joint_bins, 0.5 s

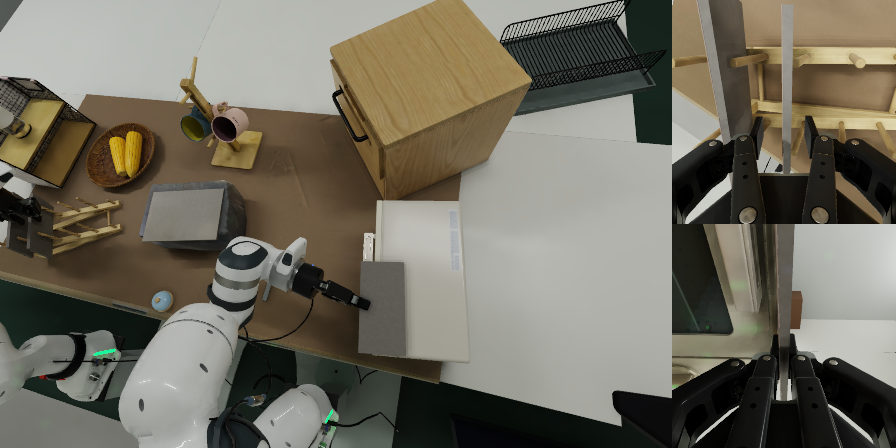R joints 55 -7 -34 -148 -63 67 57, 312 -527 208, -20 -98 0, 1 -1 100, 9. L joints -38 -30 42 -138 34 102 -39, 371 540 157, -15 23 -96, 48 -83 -28, 42. Camera 255 -583 921, 30 20 -93, 20 -97 -15

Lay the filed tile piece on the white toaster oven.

129 129 127 129 128 128 129 0 129 129 127 128 127 128 129 123
